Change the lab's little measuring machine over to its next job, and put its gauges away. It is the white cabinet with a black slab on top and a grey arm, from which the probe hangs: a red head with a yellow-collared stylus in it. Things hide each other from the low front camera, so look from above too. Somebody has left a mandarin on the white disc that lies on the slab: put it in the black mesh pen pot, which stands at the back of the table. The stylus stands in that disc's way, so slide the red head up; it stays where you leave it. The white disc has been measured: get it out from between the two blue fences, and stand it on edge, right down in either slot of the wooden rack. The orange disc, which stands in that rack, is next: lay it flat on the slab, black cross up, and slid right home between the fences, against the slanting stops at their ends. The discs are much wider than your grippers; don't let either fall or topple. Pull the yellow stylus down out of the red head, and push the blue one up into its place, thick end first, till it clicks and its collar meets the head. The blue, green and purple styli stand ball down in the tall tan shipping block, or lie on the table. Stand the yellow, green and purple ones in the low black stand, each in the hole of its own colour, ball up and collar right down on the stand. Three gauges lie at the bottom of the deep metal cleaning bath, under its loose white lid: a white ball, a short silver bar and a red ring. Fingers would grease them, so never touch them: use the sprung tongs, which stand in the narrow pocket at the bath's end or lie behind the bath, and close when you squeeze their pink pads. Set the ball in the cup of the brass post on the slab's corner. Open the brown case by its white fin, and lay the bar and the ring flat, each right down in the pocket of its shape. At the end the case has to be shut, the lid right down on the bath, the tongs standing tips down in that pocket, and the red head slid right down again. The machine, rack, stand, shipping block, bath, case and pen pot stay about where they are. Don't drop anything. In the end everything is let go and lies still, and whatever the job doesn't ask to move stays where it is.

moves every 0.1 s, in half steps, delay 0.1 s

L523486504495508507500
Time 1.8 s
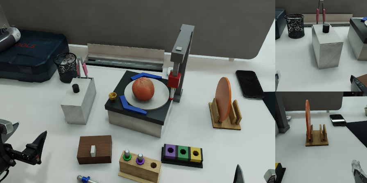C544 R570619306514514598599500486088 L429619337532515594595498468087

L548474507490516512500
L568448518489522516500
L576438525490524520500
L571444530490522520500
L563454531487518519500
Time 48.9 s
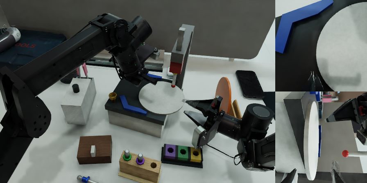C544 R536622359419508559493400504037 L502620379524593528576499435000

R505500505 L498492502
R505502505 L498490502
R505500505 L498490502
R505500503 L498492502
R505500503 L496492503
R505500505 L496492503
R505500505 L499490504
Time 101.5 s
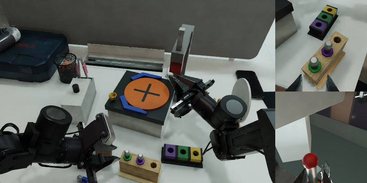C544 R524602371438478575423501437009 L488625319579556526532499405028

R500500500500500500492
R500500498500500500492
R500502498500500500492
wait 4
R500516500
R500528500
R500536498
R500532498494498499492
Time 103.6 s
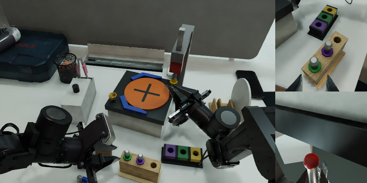C544 R524613371439479576422500437009 L488625319579556526532499405028

hold
hold
R491494475497494505492
R481488451491492508492
R473480432488490512492
R471474430488488512492
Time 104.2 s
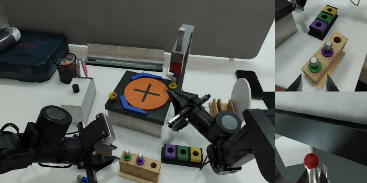C544 R521612363436481575425495434009 L488625319579556526532499405028

R478480437486492513492
R482482436484492513492
R485484432480492514492
R488484435478492512492
R498488435472494511492
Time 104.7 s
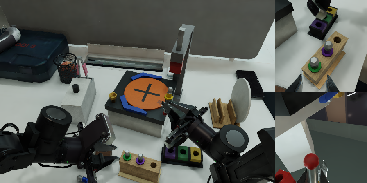C544 R516607346432484572431480430009 L488625319579556526532499405028

R510494431468496512492
R511502449473498509492
R533512468469502506492
R556520475462506503492
R567532490460508503492
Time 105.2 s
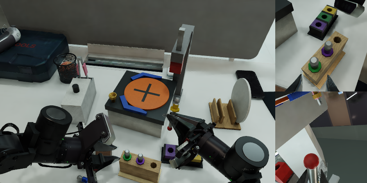C544 R521605335433494574433464435009 L488625319579556526532499405028

R567546502462508503492
R556544506468506504492
R549542503469504508492
R545544500469502510492
R533540500473502509492
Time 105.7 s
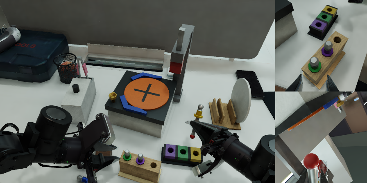C544 R536614335438511578430448452009 L488625319579556526532499405028

R516538489476498511492
R505534483478496512492
R502534479478494514492
R499524486483496509492
R499512492461504540492
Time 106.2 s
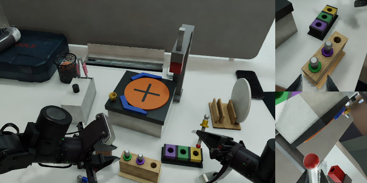C544 R540621333437519575434435462009 L488625319579556526532499405028

R499506496436514571492
R497502496419520592492
R497502496414520597492
R497502496412520598492
R500504498412520598492
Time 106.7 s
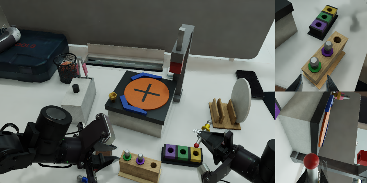C544 R540621333436520574487402515008 L488625319579556526532499405028

R498502498412520598492
R498500498412522598492
R497502496411522600492
R498500498413522600492
R498500498412520598492
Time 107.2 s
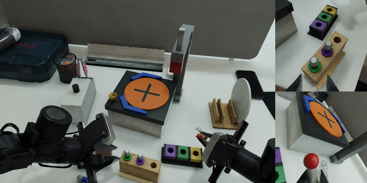C544 R541622333435520573556448564009 L488625319579556526532499405028

R500500498412520598492
R500510498443512565492
R498518498473506531492
R498518498492500510492
R498514498
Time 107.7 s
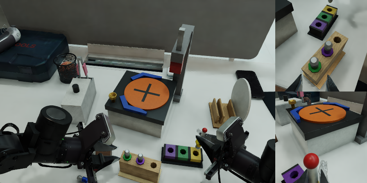C544 R541624333434519573574500567009 L488625319579556526532499405028

R498514498
R498514498
R498514498
R497508496
R497502496
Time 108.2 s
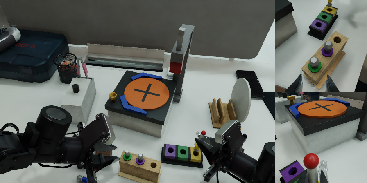C544 R541627334434519572574501567009 L488625319579556526532499405028

hold
hold
hold
R497510496498500498492
R497520496497500494492
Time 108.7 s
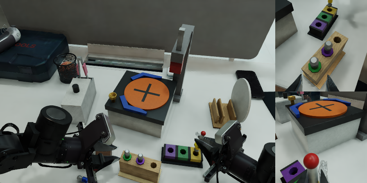C544 R541628333433519572574501568009 L488625319579556526532499405028

R500526498
R500526500
R500524502
R500522502
R500522500
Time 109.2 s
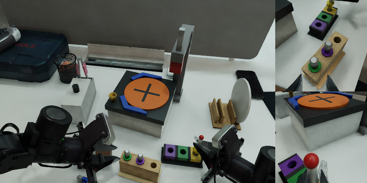C544 R541633333434521572574501567009 L488625319579556526532499405028

R500518500
R498514500
R498514500
R498514500
R500516500
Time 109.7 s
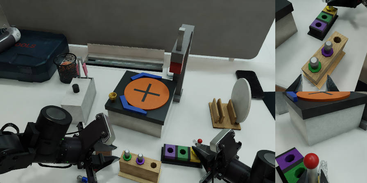C544 R541637333434521572574501568009 L488625319579556526532499405028

R500508502
R500506500
R500506500
R500506500
R500506500
R500506500
R500506500
R500506500
R502506500
R502506500
R502506500
R502506500
R502502500 L511508504
R502500500 L522514510
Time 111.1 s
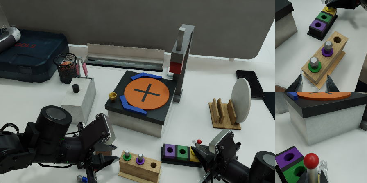C544 R541637333434521572573500568009 L489625320579556526532499405028

R502500498498500500520 L527516515
R502500498498500500520 L530510519
R508496490500500500515 L528510519
R516488485 L523508516
R515486481 L519504515
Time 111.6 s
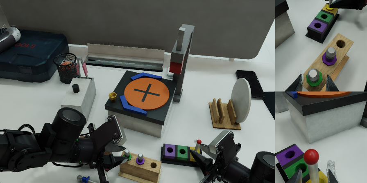C544 R542637332434522572574501567027 L495630322578557525531499405028

R508490486 L512500510
R504490489 L505496507
R506490489 L503496504
R508488486 L501496504
R508490486 L501496504
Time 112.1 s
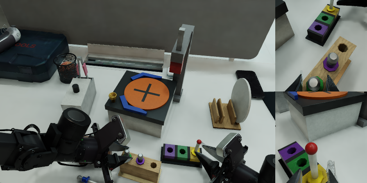C544 R545636329434522572574501567027 L496631323579556526531500405028

R508490486 L501496506
R504492489 L501496506
R501494494 L501496504
R499494496 L501498504
R500494498 L501498504
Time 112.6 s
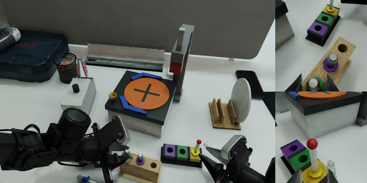C544 R546635328434522572574501567027 L496631323579556526531500405028

R498494498 L501498504
R498494498 L501498504
R498494498 L501496504
R498494498 L501498504
R498494498 L501498504
R498494498 L501498504
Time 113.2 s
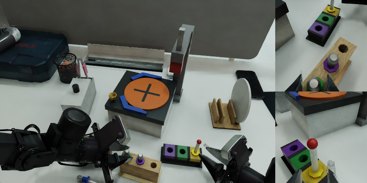C544 R546635328434522572574501567027 L496631323579556526532500405028

L501496504
L500496502
hold
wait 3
L500498502500498500472
L500498502500500500472
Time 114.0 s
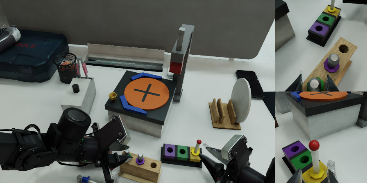C544 R546635328434521572573501568027 L496630323578556527532500405016

L500498500500500500484
L500500500500500500487
L500500500500500500487
L500500500500500500487
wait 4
R507504495485504507500 L500474500
R512506490472506513500 L500450500
R514510485461508517500 L500434500
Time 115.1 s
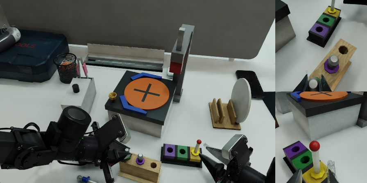C544 R546634327434523571574506567027 L496626323579556527532500405014

R509512484457508520500 L498438498
R505510483455508521500 L497440496
R501510484455508521500 L495442495
R495504485457506520500 L497456494506502501490
R491502485457508520500 L497472494512506500490
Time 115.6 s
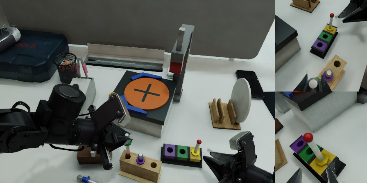C544 R548635324434534567575533558027 L497612323579554527532501405014

R483496487455506519500 L499486494524510498490
R479492486454506517500 L501488494536514495490
R471486487454506517500 L503490495542516494490
R465482486454506517500 L504484497544518494490
R456472492454504515500 L506482497544518494490
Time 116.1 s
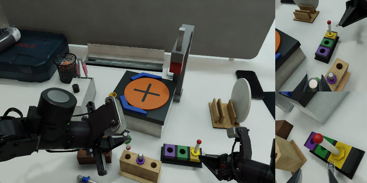C544 R542631322430545555570560539027 L496608322584545531523523405014

R452468493454504515500 L505484495543518492490
R448462495454504513500 L505486495543518492490
R444458496454504513500 L507484493543518492490
R465474496467504508500 L507484493529512495490
R467476498467504506500 L505486493528512495490
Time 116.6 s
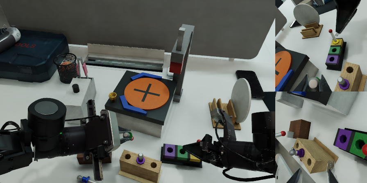C544 R530621321425553541563575519027 L497606321589532533514549414014

R460466501462502505505 L503486493531514494490
R466468502472500505500 L503490493526514495490
R467468500469502506500 L505488493529514493490
R462462501458500506500 L505488493533516494490
R470468502470500504500 L503492493526512495490
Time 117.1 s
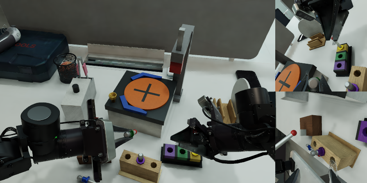C544 R521612323423557527560580501031 L498605319593521530509566425014

R471470499468500504500 L503488493529512495490
R464460501460500505500 L502490491535514493490
R460448505457498508500 L504490491540518495490
R467454500457498508500 L504488491537516493490
R477470496465500507500 L502490491529512495490
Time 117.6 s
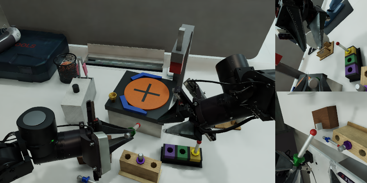C544 R513602326420559512557580481031 L498603318596511524505582444014

R482474493471500505500 L502492491526512495490
R485474497474498505500 L501494494522510496490
R485476497476498504500 L501496494520510496490
R487480494478498504500 L501496494518508497490
R491484494482500503500 L501496494514508497490
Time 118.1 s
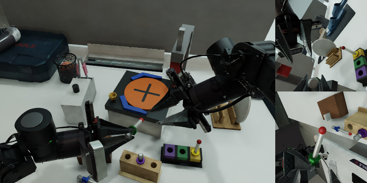C544 R510596327419558502555578468031 L498602317598504519505590457014

R495490493488500502500 L501496494524510498490
R497496492492500501500 L502494491534514496490
R497498494 L502492489542518494490
R497498494 L502488487543518492490
R497498494 L502490487543518492490
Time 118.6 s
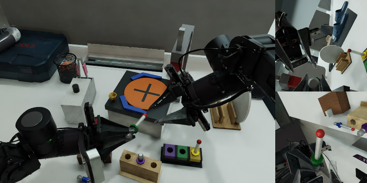C544 R509595327418558500554577466031 L499600316599497510505598479014

R499498494 L500490488543518492490
R499498494 L500492490528512497490
R499498494 L501492494514506497490
R499498496
R499498496
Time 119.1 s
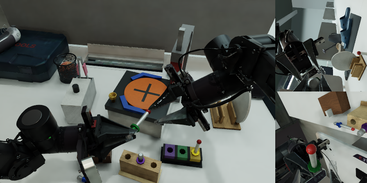C544 R509595327418557499554577465031 L499599315600493501507600496014

R499498496
hold
hold
hold
hold
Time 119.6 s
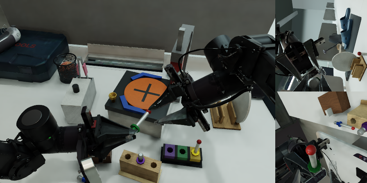C544 R509595327418557499554576465031 L499599315600493501507600497014

hold
hold
hold
hold
R486508503
R476514502
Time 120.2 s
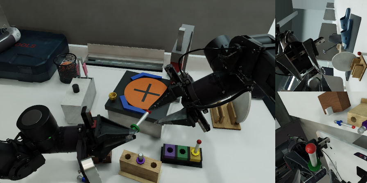C544 R508595326418557499554576464031 L499599315600493501507600497014

R474516503
R486510503
R491508504
R488510502504502497500
R486510503
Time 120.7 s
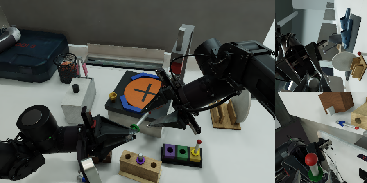C544 R504598326417556498553577464031 L499599315600493501507600497014

R489510504
R491510506
R491510504
R494508503
R498504502
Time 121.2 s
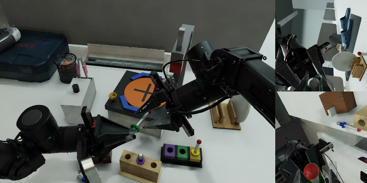C544 R501600326418556498553577464031 L499599315600493501507600497014

R503502504
hold
hold
hold
hold
R502502502504500499468
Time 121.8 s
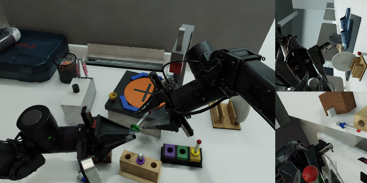C544 R501600326418557499554576464031 L499599315600493501507600497014

R500500500504500499468
R500500500502500500482
R500502502502500500492
R500502502500500500492
R500502502500500500492
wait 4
L500500500500500500519
L500500500500500500519
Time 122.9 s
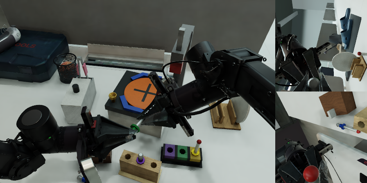C544 R501600326418557499554577465009 L499599315600493501507600497015

L500500500500500500516
hold
hold
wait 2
L471504499
L443506498
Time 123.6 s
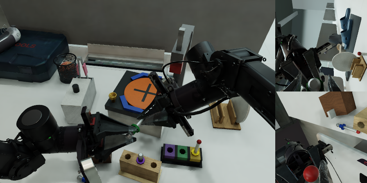C544 R501600327418557499554577465009 L497599315600493502507600497032

L440508495494498501500
L454510492488498502500
R511508502512504488492 L479518496474492503500
R523516506524506477492 L500526498462488505500
R530518509531508472492 L507528503456482506500
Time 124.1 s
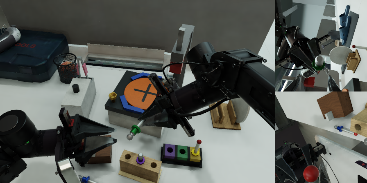C544 R503602327422563504558575469009 L489601315600494507507599486032

R530518509533508471492 L507530505454480506500
R530520511533508469492 L507530505454480506500
R530520511535508469492 L507532505454482506500
R531518513535508469492 L507532505454482506500
R531518513535508469492 L507532505454480506500
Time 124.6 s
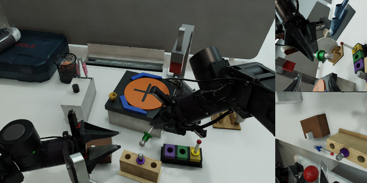C544 R510607328439575525574565483009 L491606315597503522508589455032

R533516514535508471492 L507530505456480506500
R533516514535510471492 L507526505456480504500
R534514516535510469492 L507526505456480504500
R532514517535510469492 L507526505456480504500
R534512516535510471492 L507526503456482506500
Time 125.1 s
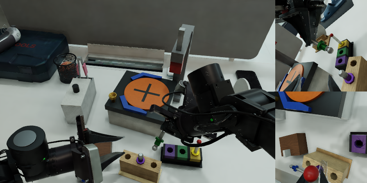C544 R517612329458579545586551492009 L493611316593514533513572432032

R534512516535510471492 L506526501456482506500
R534510518537510471492 L506526501456482506500
R534508518537510469492 L506528501456480506500
R534506518537510469492 L506528501456480504500
R534506516537510471492 L506528501456480504500
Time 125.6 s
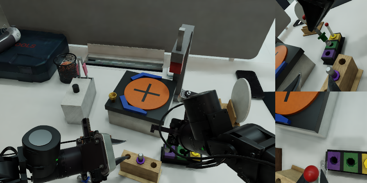C544 R525618331480571568596528499009 L495616316586531539523544413032

R534506516537510471492 L506528501458482506500
R534504518537510471492 L506528499458482506500
R534502518537512471492 L506530499456482506500
R534500516538512473492 L504528497458482506500
R523492512527508483492 L502520498472488503500
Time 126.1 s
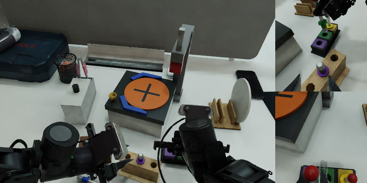C544 R532623333499555584600505498009 L497621317579547539535516408032

R512494510517506493492 L502514498480492504500
R505502507510504498492 L502510498484494503500
R505510503506504499492 L502508498486494503500
R505510503506504499492 L502510498488496502500
R505506503506504499492 L502510498488496502500
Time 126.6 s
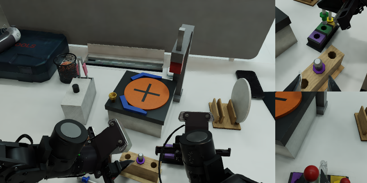C544 R533625334502549587600501497009 L497624317576553537541505409032

R503508504506504499492 L504508497488496502500
R503506504 L503506495488496502500
R503502504 L501504496492498501500
R505494503 L499504496
R505494503 L501502496
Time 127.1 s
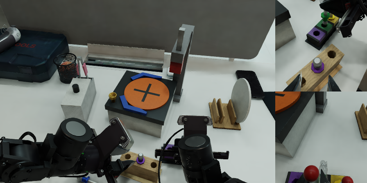C544 R533627334502548587600500497009 L497625317575555537544500410032

R505494503 L502502498
R505494503
R504494501
R504494501 L501502496
R504494501 L501502496
R504494501
R504494501
R502496502
R502496502
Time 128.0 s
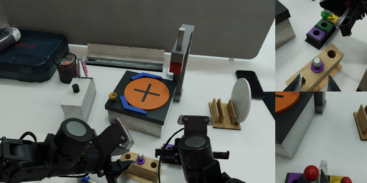C544 R534627334504548588600500496009 L497625317575556536544500410032

hold
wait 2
R500508500
R500516500
R500520500
R498520502
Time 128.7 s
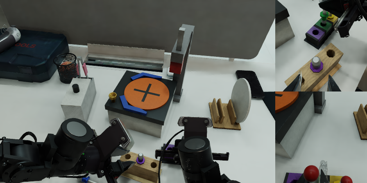C544 R534629334504547588600500496009 L497625317575556536543499410032

R498518502
R500520502
R500520500
R500518502
R500516502
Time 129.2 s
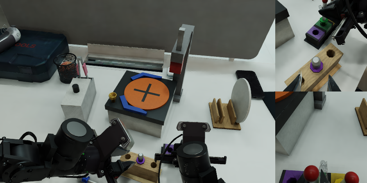C544 R534633334504547588600500496009 L497625317575556536543499410032

R500516502
R500516500
R500514500
R500508500
R500506500
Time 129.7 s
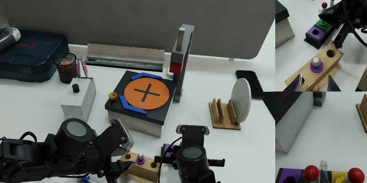C544 R534636334504546589600501495009 L498625317575556536543499410032

R500506500
R500506500
R500506500
R500506498
R500506498
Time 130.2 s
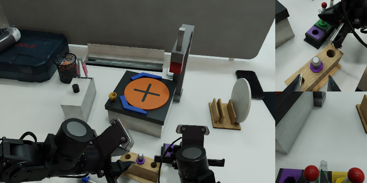C544 R534636334504546589600501495009 L498625317575556536543499410032

R500506498
R500506498
R500506498
R500506498
R500506498
R500506498
R500506498
R500504498
R500506498
R500506498
R500504498
R500506498
R500506498
R500506498
R500504498
R500504498
R500506498
R500506498
R500502498
R500498498
R500500498498498500520
R500500498498498500520
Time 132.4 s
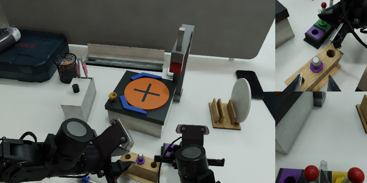C544 R534636334504547588600501495012 L498625317575556536543499410032

R500498498500500500515
R500496500
R500492502
R502492502
R502492502
R501488492 L509508506
R500484480 L520514510
